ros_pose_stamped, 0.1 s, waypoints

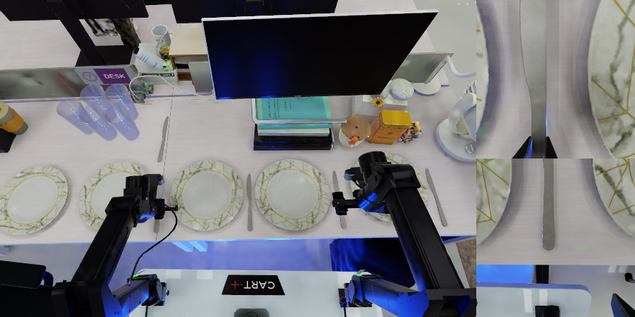R 221 -297 127, -1 0 -100, 2 -100 0, 86. L 251 317 36, 25 0 -97, 0 -100 0, 11. Camera 7 11 927, 43 4 -90, 0 -100 -4
right_pose: {position: {x: 0.2208, y: -0.2974, z: 0.1270}, orientation: {x: 1.000, y: 0.010, z: -0.007, w: 0.002}}
right_gripper: {position: 0.0865}
left_pose: {position: {x: 0.2506, y: 0.3167, z: 0.0355}, orientation: {x: -0.992, y: -0.002, z: -0.124, w: 0.001}}
left_gripper: {position: 0.0108}

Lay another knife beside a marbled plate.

right_pose: {position: {x: 0.2204, y: -0.2973, z: 0.1266}, orientation: {x: 1.000, y: 0.010, z: -0.010, w: 0.003}}
right_gripper: {position: 0.0876}
left_pose: {position: {x: 0.2523, y: 0.3176, z: 0.0157}, orientation: {x: -0.992, y: -0.002, z: -0.125, w: 0.001}}
left_gripper: {position: 0.0000}
